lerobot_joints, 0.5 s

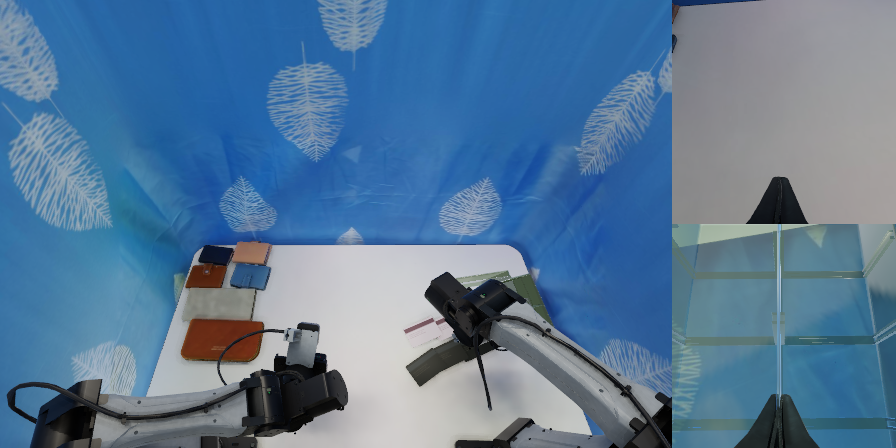R joints 32 76 60 -80 61 -59, 240 -333 210, 42 -77 -49, 90 27 36, 2. L joints -75 69 39 -33 -50 -57, 189 102 127, 81 -8 -58, -10 -100 -1, 0. Camera -66 20 864, 63 3 -78, 2 -100 -2
{"right_j1.pos": 32.4, "right_j2.pos": 75.7, "right_j3.pos": 59.9, "right_j4.pos": -80.5, "right_j5.pos": 61.0, "right_j6.pos": -58.8, "right_grip.pos": 2, "left_j1.pos": -74.8, "left_j2.pos": 69.5, "left_j3.pos": 38.7, "left_j4.pos": -32.8, "left_j5.pos": -49.9, "left_j6.pos": -56.7, "left_grip.pos": 0}

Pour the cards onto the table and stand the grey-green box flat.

{"right_j1.pos": 32.7, "right_j2.pos": 76.6, "right_j3.pos": 57.8, "right_j4.pos": -80.5, "right_j5.pos": 65.4, "right_j6.pos": -58.5, "right_grip.pos": 0, "left_j1.pos": -74.8, "left_j2.pos": 69.5, "left_j3.pos": 38.7, "left_j4.pos": -32.8, "left_j5.pos": -49.9, "left_j6.pos": -56.7, "left_grip.pos": 0}
